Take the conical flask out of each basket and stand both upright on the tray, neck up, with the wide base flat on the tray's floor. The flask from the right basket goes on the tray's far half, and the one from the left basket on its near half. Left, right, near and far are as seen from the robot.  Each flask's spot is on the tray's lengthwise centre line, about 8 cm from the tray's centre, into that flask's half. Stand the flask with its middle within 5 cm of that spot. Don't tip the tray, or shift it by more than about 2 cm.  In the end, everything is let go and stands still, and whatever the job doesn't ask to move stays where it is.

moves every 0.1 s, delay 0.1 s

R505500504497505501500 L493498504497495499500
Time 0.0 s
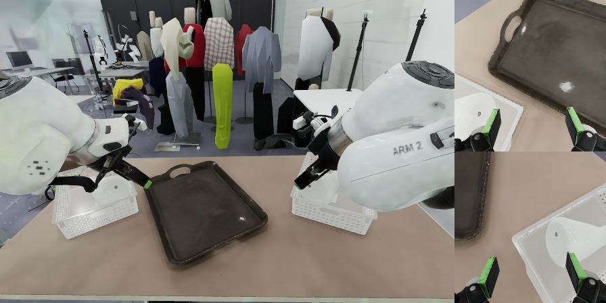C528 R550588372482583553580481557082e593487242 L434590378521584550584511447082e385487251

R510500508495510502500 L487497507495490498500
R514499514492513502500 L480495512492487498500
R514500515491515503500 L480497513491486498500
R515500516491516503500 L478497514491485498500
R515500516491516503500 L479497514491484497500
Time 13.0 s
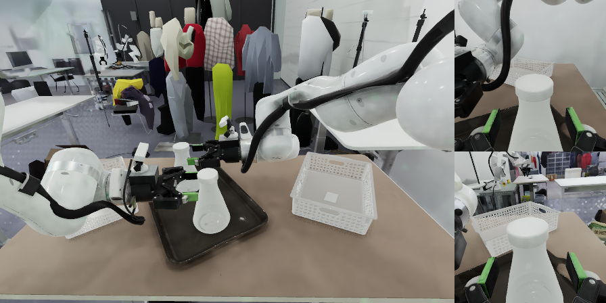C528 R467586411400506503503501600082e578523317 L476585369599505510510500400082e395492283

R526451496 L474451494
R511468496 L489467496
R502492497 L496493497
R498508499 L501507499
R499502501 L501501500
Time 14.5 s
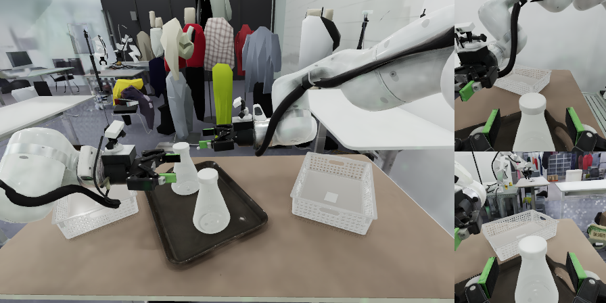C528 R474574410400506502502501600082e583515312 L470572367599505509509500400082e389489272

hold
hold
hold
hold
hold
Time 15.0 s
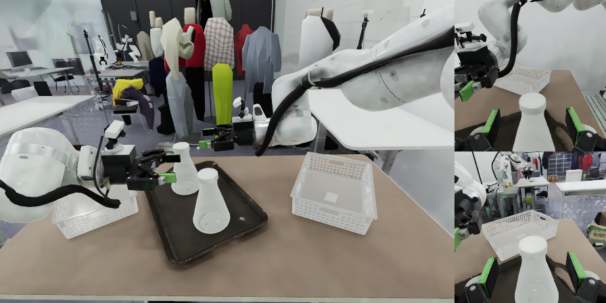C528 R474574410400506502502501600082e582515312 L470572367599505509509500400082e389489272

hold
hold
hold
hold
hold
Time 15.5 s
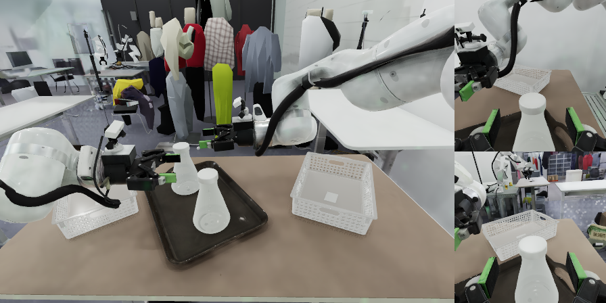C528 R474574410400506502502501600082e582515312 L470572367599505509509500400082e389489272

done
